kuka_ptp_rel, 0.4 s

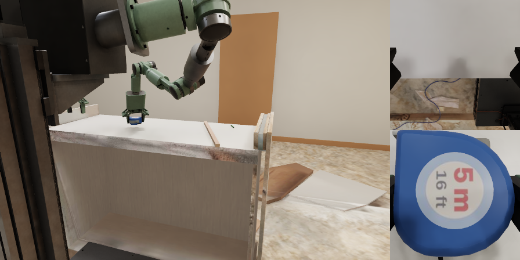R joints 159 -110 -117 -48 20 79 14, 527 154 40, 39 31 -87, 63 -77 1, 68. L joints 50 82 -89 -109 -32 143 -37, 406 446 89, 0 -3 -100, 2 -100 3, 75. Camera -641 -582 335, 92 30 -25, 31 -95 0

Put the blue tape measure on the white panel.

R: PTP_REL {A1 0.50, A2 -1.42, A3 -0.47, A4 6.09, A5 0.33, A6 -5.54, A7 -1.08}
R: GRIP(62.8)
